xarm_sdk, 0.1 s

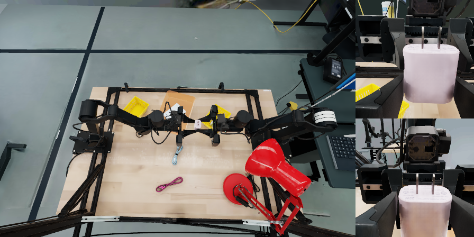R 36 -73 223, 1 100 -2, 100 -1 1, 43. L 37 -60 202, -1 -100 -1, -100 1 0, 42. Camera -262 14 928, 42 1 -91, 2 -100 0
right.set_servo_cartesian([36.5, -72.7, 223.1, 155.7, -89.0, 113.6])
right.set_gripper_position(454)
left.set_servo_cartesian([36.5, -60.2, 201.7, 171.4, -89.2, -82.2])
left.set_gripper_position(451)

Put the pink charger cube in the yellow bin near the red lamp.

right.set_servo_cartesian([36.5, -72.7, 223.1, 156.1, -89.0, 113.1])
right.set_gripper_position(325)
left.set_servo_cartesian([36.3, -60.2, 201.7, 171.3, -89.2, -82.2])
left.set_gripper_position(357)
